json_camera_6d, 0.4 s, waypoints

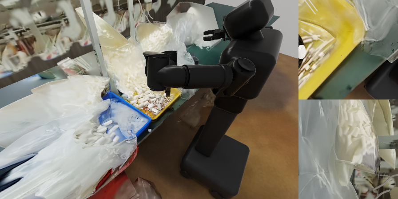R 428 -515 1252, -93 0 37, 26 -69 67, 94. L 123 -34 1036, 5 70 71, 3 71 -71, 12. Camera 765, 0 -69 -72
{"right": {"position": [0.428, -0.515, 1.252], "rotation": [-0.258, -0.721, -0.643, 0.265, -0.693, 0.671], "gripper": 0.094}, "left": {"position": [0.123, -0.034, 1.036], "rotation": [0.998, -0.062, -0.014, 0.034, 0.708, -0.706], "gripper": 0.012}}

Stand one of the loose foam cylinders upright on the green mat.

{"right": {"position": [0.428, -0.515, 1.252], "rotation": [-0.258, -0.721, -0.643, 0.265, -0.693, 0.671], "gripper": 0.094}, "left": {"position": [0.129, -0.051, 1.019], "rotation": [0.898, -0.440, 0.013, 0.339, 0.672, -0.658], "gripper": 0.007}}
